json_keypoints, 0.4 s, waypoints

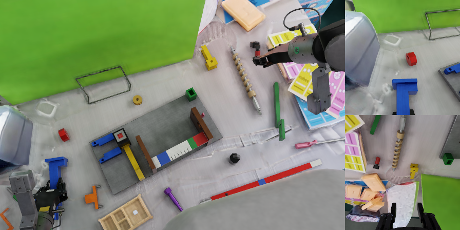R 422 -284 245, 50 8 -86, -16 99 0, 38. L 333 342 30, 70 -12 -70, -17 -98 0, 24. Camera 117 64 928, 32 -11 -94, -32 -95 0
{"right": {"points": [361.3, -294.0, 347.7, 426.4, -313.0, 244.5, 417.2, -255.6, 244.5]}, "left": {"points": [248.5, 357.4, 113.5, 329.2, 320.8, 29.7, 336.8, 364.1, 29.6]}}

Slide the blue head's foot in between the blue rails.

{"right": {"points": [361.3, -294.0, 347.7, 426.5, -313.0, 244.6, 417.2, -255.5, 244.6]}, "left": {"points": [259.4, 343.4, 252.2, 335.8, 321.9, 161.6, 344.8, 338.8, 167.4]}}
